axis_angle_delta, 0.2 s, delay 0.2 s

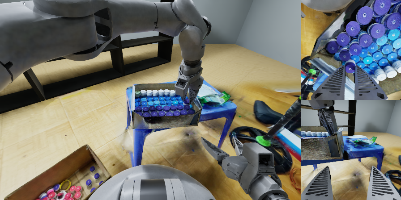R 334 -275 535, 93 -4 -37, -2 -100 4, 118. L 529 -186 593, 27 -21 -94, 60 80 0, 27. Base. Camera 42 22 970, 79 -3 -61, -2 -100 2

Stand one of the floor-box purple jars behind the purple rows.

right position: 0.0 0.0 0.0
left position: 0.0 0.0 -0.4; rotation: 0.47 -0.88 0.11 0.1; gripper: 0.0
base: 0.0 0.0 0.0
